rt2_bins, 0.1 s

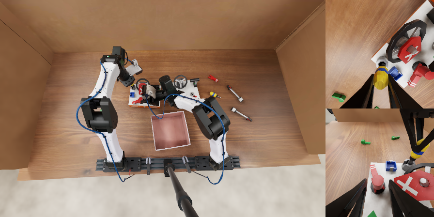R 359 136 94, 6 90 -43, 100 -6 0, 39. L 449 211 122, 14 -13 -98, -77 -64 -3, 23. Camera 31 33 899, 31 -1 -95, -2 -100 0

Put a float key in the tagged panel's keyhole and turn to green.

0 128 128 128 128 128 128 148 128 128 128 128 129 128 255
